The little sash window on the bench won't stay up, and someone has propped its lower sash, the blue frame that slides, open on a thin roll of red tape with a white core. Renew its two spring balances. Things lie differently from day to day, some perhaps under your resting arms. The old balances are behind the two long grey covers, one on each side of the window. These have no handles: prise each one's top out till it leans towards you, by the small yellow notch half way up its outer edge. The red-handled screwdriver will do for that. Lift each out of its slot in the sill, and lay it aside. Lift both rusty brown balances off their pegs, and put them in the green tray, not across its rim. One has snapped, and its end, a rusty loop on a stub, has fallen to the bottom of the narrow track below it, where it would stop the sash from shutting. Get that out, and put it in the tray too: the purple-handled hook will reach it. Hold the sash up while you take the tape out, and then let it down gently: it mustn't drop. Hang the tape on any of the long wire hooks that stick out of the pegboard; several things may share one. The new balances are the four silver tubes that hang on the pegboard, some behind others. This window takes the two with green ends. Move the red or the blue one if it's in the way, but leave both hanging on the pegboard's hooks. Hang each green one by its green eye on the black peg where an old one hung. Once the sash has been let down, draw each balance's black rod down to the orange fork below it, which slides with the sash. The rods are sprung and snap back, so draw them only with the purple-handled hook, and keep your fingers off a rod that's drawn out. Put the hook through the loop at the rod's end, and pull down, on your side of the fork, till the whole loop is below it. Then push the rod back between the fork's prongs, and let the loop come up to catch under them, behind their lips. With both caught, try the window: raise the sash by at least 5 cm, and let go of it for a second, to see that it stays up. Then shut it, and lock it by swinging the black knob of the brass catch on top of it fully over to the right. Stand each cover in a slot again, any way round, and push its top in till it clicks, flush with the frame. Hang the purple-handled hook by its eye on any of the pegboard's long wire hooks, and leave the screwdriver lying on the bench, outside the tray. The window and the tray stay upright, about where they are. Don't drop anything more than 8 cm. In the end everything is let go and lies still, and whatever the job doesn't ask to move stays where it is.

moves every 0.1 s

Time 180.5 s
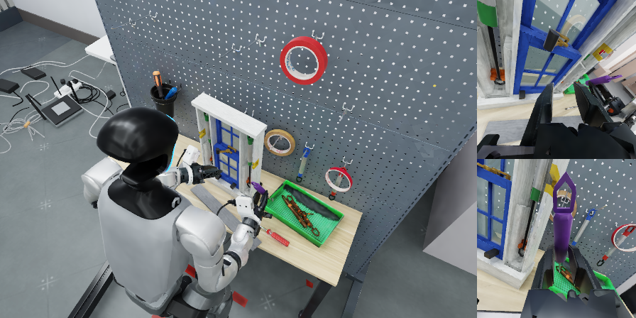C550 R524714399539493592585464461019e487696323 L485708415587528541550453427031e402690380

R540486513497508520490 L484490519525502492500
R539486514497507520490 L484489519525502492500
R537484514498506520490 L485487517525501492500
R533484511498505519490e518498510 L487488515523501493500
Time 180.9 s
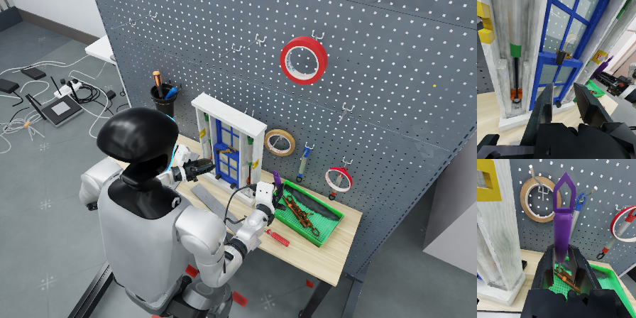C550 R536710403547507588587483455019e489696326 L480706420589508544544470416031e400690378

R525487507499503514490e517497507 L490490510517501495500
R520488506499502511490 L493490507514501496500
R517488507500502510490 L495491505512500497500
R517486506500502508490 L497492505511500497500
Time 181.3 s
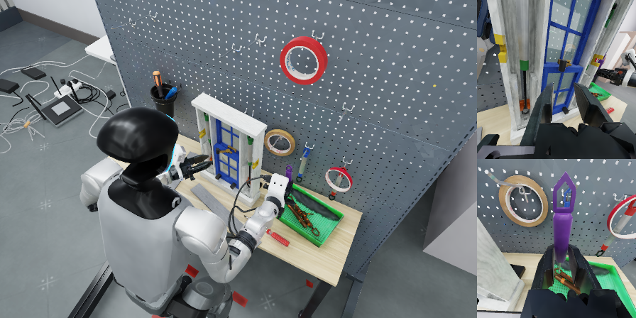C550 R543708405548517586587495452019e494695328 L478703422590497544543481411031e400690378

R514488504500501506490 L497492505510500497500
R512489504500501505490 L498493504509500498500
R510489504500501503490 L498494504507500498500
R507490503 L500492503510501497500
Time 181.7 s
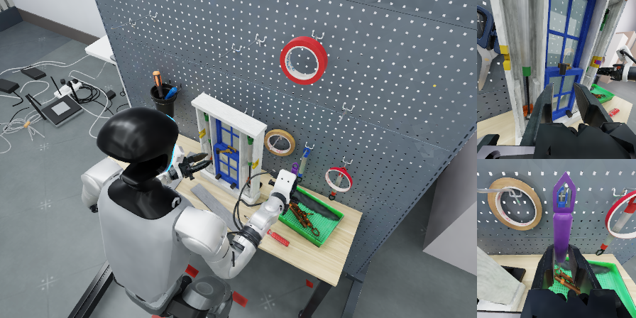C550 R546707406548522585587500450019e496694330 L478702423590491543542487410031e402691377

R505490502 L501490504513501497500
R504490502 L502488503515501496500
R504489502503500498490 L501491502512501497500
R503489503503499498490 L500494502507501498500
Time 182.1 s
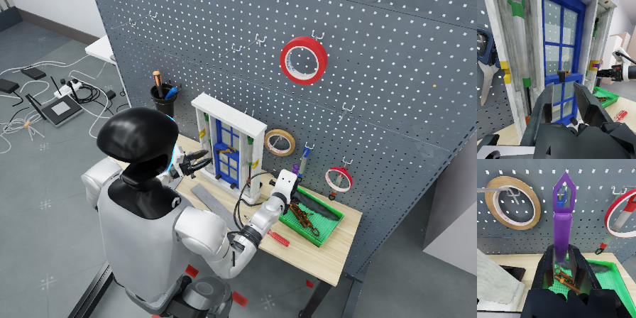C550 R547707406548523584587500450019e497694331 L478699423590482540540497409031e404692378

R503490503503499498490 L499497502504500500500
R502492502 L499497502
R502495501 L499497502
R501497500 L499497502
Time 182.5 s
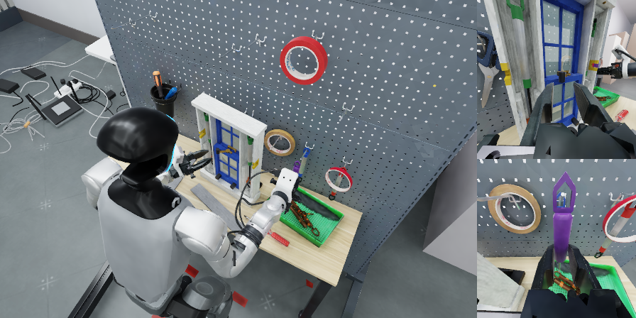C550 R547705406548521585587500451019e497694331 L478699424590482540540499408031e405692378

L500498501
L500498501
hold
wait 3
R503500505503500499490 L511497504
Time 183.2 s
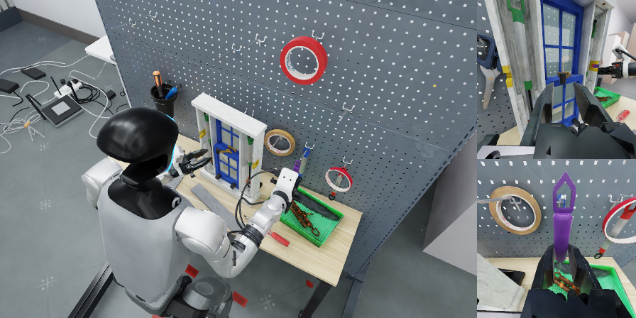C550 R547705406548520585587500451019e497694331 L478698424590481539540500408030e405692379

R506500510506500498490 L521495509
R508501513505500498490 L523497509
R507503512 L518503507
R507505512 L510505503
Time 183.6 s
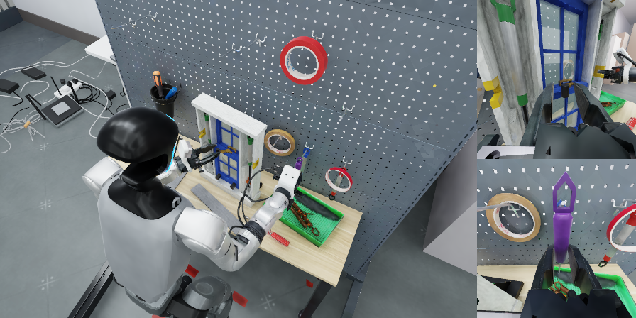C550 R550704411548514587587502451019e499693335 L485696427590480539540501408030e409693382

R508507513 L505504501
R509512513 L502504499499501501469
R509516514 L502503499499501500469
R506513510 L501502500499500500484
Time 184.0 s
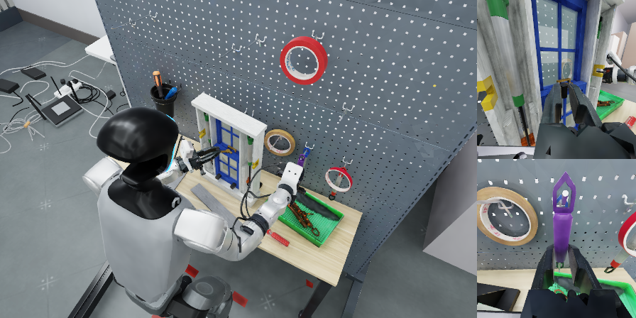C550 R553707416548514587587502451019e501691341 L486696427591480538538501408013e410693382

R503512505 L500502502499499500488
R501507501 L500487501499499501488
R500503502 L500472501499499501488
L500471501
